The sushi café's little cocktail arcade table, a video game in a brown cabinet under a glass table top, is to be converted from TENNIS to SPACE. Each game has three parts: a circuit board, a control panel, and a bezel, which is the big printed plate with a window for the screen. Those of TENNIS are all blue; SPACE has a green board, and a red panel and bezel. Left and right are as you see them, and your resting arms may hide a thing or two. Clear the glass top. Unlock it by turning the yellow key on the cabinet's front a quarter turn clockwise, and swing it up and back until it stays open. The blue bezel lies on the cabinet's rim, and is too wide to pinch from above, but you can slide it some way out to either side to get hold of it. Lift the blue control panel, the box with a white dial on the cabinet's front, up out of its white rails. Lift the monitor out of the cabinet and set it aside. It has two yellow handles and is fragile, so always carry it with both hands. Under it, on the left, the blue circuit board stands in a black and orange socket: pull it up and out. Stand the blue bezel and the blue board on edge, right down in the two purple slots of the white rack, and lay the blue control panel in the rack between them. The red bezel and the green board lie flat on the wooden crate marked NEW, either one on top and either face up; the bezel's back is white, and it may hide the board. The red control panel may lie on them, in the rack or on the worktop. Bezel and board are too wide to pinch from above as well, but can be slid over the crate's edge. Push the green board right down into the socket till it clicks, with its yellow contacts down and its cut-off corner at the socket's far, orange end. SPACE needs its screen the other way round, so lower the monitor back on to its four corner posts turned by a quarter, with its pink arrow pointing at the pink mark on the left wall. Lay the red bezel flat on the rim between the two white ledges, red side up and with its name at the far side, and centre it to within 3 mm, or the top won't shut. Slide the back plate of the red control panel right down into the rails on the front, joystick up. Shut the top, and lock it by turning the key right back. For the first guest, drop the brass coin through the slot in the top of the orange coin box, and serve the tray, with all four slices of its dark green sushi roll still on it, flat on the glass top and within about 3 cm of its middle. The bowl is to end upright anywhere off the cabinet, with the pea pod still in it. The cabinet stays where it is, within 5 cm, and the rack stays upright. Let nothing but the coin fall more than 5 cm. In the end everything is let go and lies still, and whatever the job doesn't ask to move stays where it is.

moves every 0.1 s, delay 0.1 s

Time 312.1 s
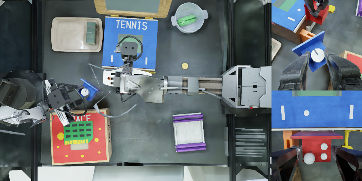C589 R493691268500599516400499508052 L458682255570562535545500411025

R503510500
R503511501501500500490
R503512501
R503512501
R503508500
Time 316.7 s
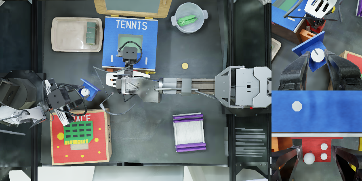C589 R493707269500598517400499508052 L458682255570562535545500411025

R499501500500500500513 L545484477501512499490
R499484500499500501510 L562479471500515499490
R499467499498500502500 L567478470499515499490
R500447497493500508500 L569481471498514498490
R501435495488499514500 L569483471497514498490
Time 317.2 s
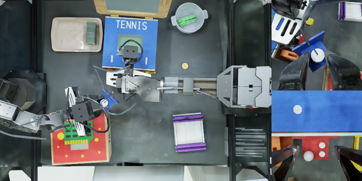C589 R494701268500599516400499508064 L478677244575563522526503403025

R516443507484496518500 L569487472497514499490
R533457520482494518500 L570488473497513498490
R544478532485496517500 L568492475496511498490
R549493536489498516500 L565494477496511497490
R546509534493500517500 L561497478496510497490
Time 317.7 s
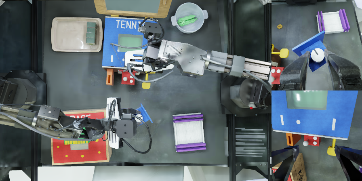C589 R506681276475597494403475503064 L507676231577564505503504400025

R542518532495502518500 L560497480496509497490
R530523531499505519500 L557498481496508497490
R520524531502507519500 L556497482496507496490
R501520531506507520500 L553499483495507496490
R487515532508507520500 L551498484495508496490
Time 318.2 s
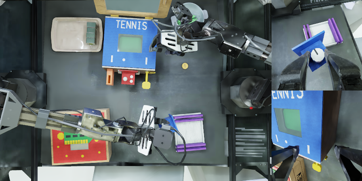C589 R521688294446584496416446505064 L534684220575565490484503401026

R487510521506506513500 L549499486496509496490
R493509509501504505500 L547500487496509497490
R497509501 L543500487495509496490
R498509499 L540500487495510496490
R499509499 L533502490495510496490
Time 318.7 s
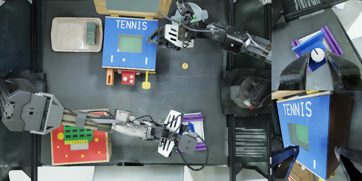C589 R517688299435576504424435506064 L552695213572566477467503406026

R499509499 L527504492495509496490
R500506500 L519507496495505496490
R500503499 L514510500496502496490
L511496502496500495490
L510483503497498495490
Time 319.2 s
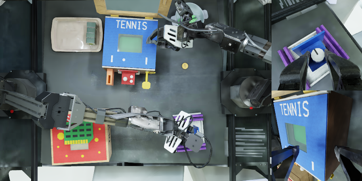C589 R517690299436577503423436506064 L557708209567567468457501410026

L509473504497498494490
L509472505497498494490
L508472504497498495490
L507473504497498495490
L506476504498498496490
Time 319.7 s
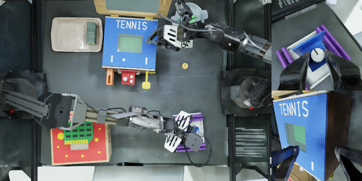C589 R517690299436577503423436506064 L558709209568565467457500410026

L505478503498499496490
L503481501499499497490
L502486499
L501493500
L500497498
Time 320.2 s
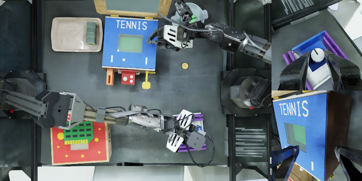C589 R517691299436577503423436506064 L559703211571563468459500409026

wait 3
L500503499
L500506499500500501490
L500509499500499502490
L499511498501499503490
L498517499501500504490
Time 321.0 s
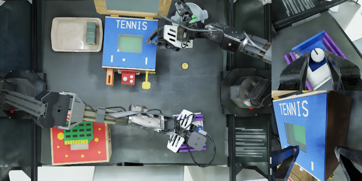C589 R517691299436577503423436506064 L560702211572562468460500408025

L498520497502500504490
L497525497501500504490
L497527496501501504490
L497528498501501504490
L497528497501501503490
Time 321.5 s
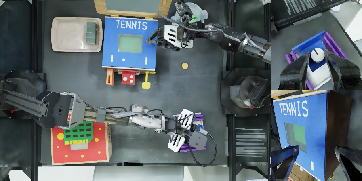C589 R517691299436577503423436506064 L560703212571563470461500408026

L497527497501501503490
L496528496501501503490
L496531497501501504490
L495533497501501504490
L495532497501501504490
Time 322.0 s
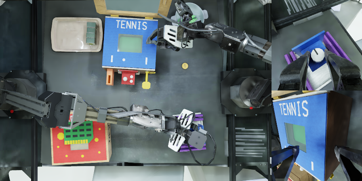C589 R517691299436577503423436506064 L561705211572562470461500408026

L494532497501501504490
L493534497501501505490
L493534497501501505490
L493534497501501505490
L493535498501501505490
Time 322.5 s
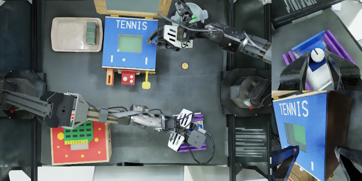C589 R517691299436577503423436506064 L561708211572562469461500408025

L493534498501501504490
L493534497501501504490
L493534497501501505490
L493534497502501505490
L493531497501501504490
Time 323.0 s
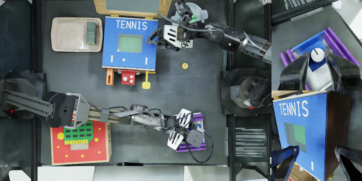C589 R517691299436577503423436506064 L561711211572562469461500408026

L493527498501501504490
L493525498501501504490
L492526497502501505490
L492526497501501505490
L493524496501501504490
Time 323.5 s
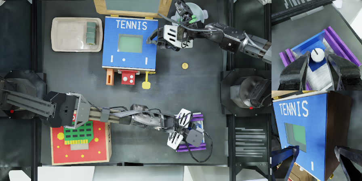C589 R517691299436577503423436506064 L561712211572562470461500408025

L500500500500500500490
hold
hold
L499502499
R520501499500502498500 L499502499500500500515
R541501498500503495500 L499501499500500500515
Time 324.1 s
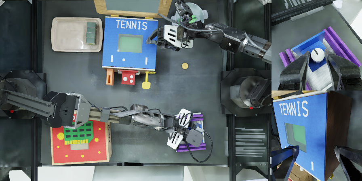C589 R518691299437577503423437507064 L561712211573562470461500408027

R513499500501501499500 L493487502500500500511
R476498502500499503500 L485473504
R470500499500497503500 L475458502502503502500
R481496498501497503500 L467454498504506504500
R492496499 L453459492507510509500
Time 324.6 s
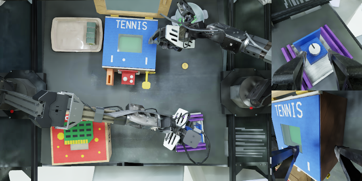C589 R519692299437578503423437508064 L555705212570564469459501409039

R494496500 L442465486509513512500
R495496500 L432468482510515514500
R496496500 L428472480510516514500
R497497500 L426473482510516514500
R497498499 L425474484510515513500
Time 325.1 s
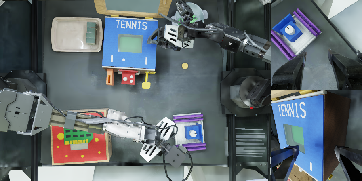C589 R518691299436577503423436507064 L528691206549580466441503420039

R498499499 L425474487510514512500
L425475487510514511500
L425476488509514510500
L425478490508514510500
L425478491507514509500
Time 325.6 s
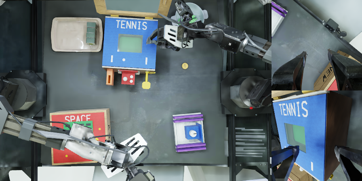C589 R517691299436577503424436506064 L495679199528591470424502435039

L424480492507514509500
L425480492506514508500
L424481493505514508500
L425482495504514507500
L425483496503515507500
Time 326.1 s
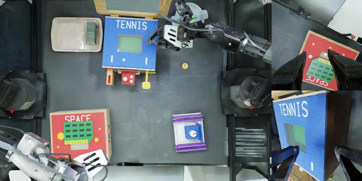C589 R517691299436577503424436507064 L459666195511596473411498455039

L425483496502516507500
L424484496500516507500
L451493498500510506500
L479501499501505504500
L497508500502500504500
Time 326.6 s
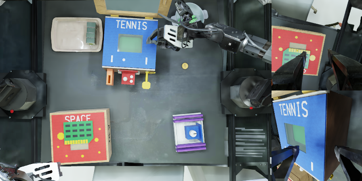C589 R517691299436577503424436507064 L433657194502596471404494473039

L500509499502499503500
L501508499502500503500
L501508499502500503500
L501507499502500503500
L501505500
L501503499
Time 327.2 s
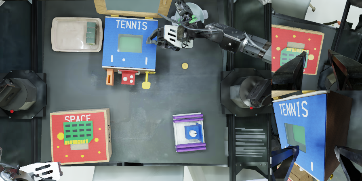C589 R517691299436577503424436507064 L433659194499596473404492473039

hold
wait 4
R500503500
R500506500
R500507500
R501509499
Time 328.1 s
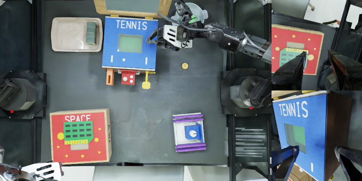C589 R517691299435576503424435506064 L433659194498596474404491473039

R502511498
R503510498
R503511498
R503511499
R503511498
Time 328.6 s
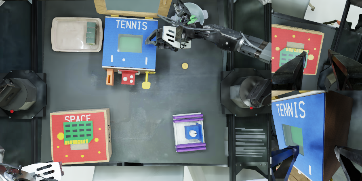C589 R516694299435576503424435506064 L433659194498596474404491473039

R504511498
R504512498
R504511498
R503511499499501499500
R503511499
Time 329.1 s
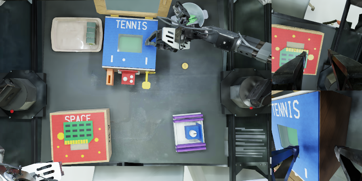C589 R516697299435576503424435506064 L433659194498596474404491473039

R503510498
R500500500500500500500
R500500500
hold
hold
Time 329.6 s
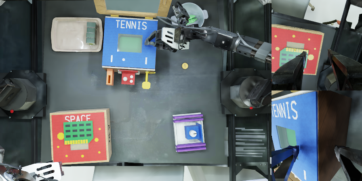C589 R516698299435576503424435507064 L433659194498596474404491473039

R500503500
R500505499
R505509500
R509510500
R516510498
R521509498
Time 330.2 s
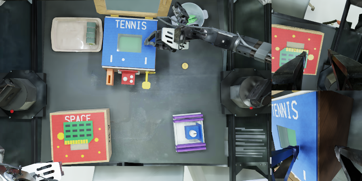C589 R516698300433575504426433505065 L433659194498596474404491473039

R525508499
R526508499
R526508500
R526509499
R526509500
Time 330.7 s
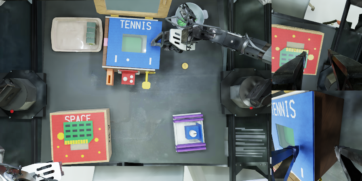C589 R523698299433574504426433505065 L433659194498596474404491473039

R526508500
R520508500
R514498500
R510489500
R508490501
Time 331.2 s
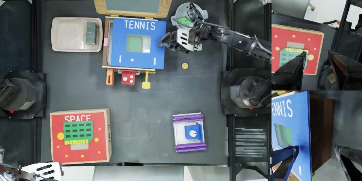C589 R529697298435576502424435507065 L433659194498596474404491473039

R504493503
R502496504
R502496503
R501497503
R501498503
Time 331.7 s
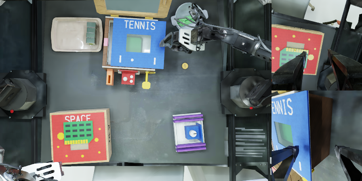C589 R530696298435576503424435506065 L433659194498596474404491473039

R500499502
hold
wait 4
R499499500500500506500
R499499501501500511500
R501502500500501514493
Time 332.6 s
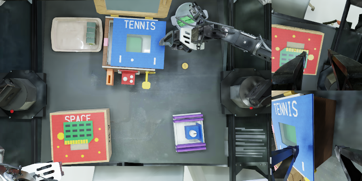C589 R529694299431573503427431504065 L433659194498596473404491473039

R502504498498502514493
R501504497497502514493
R501505497497502514500
R501505496497501515494
R501506496497501515495
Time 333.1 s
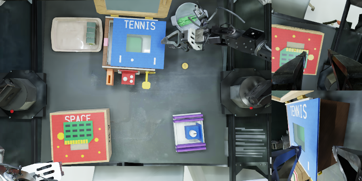C589 R528693300415553506447415501054 L433659194498596473404491473039

R500505496497501515494
R500504496497501515500
R500504496497501515494
R501504496498500515500
R501504496498500515494
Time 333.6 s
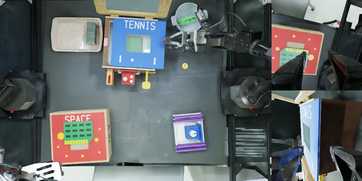C589 R528693300406533506467406501046 L433659194498596473404491473039

R502503496498500515500
R502503495498500515494
R502503496499500515500
R501503495499500514494
R500502496498500512500
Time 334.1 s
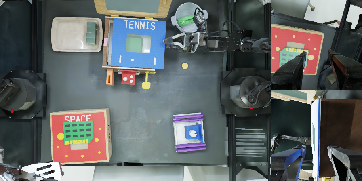C589 R527693300401509506491400500036 L433659194498596473404491473039

R498502496499500509494
R495501496499500506500
R491500495500499503494
R489500494500499502495
R493501495
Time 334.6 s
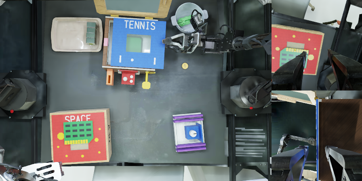C589 R525693301400500507500400501029 L433659194498596473404491473039

R497502495
R500502495
R500501495
R500501494
R500501494
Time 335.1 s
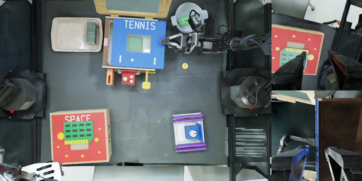C589 R523693301400500507500400501027 L433659194498596473404491473039

R500501495500499500474
R501502496499499499474
R501502497499499499487
R501501498
hold
